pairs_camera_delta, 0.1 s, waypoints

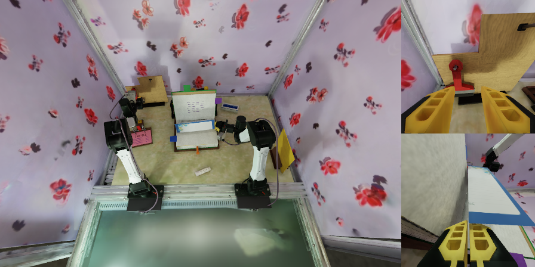R 87 -52 1036, -95 -19 23, -10 -53 -84, 1. L -439 -245 1070, -5 -76 65, 100 -3 5, 41. Camera 963, 0 -50 -86

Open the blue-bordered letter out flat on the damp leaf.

R: position x=+0 y=-2 z=-4 rotation rx=+1.1 ry=-0.7 rz=+0.8 grip=-1 | L: position x=+63 y=+22 z=-20 rotation rx=-11.7 ry=+1.4 rz=+17.0 grip=-6
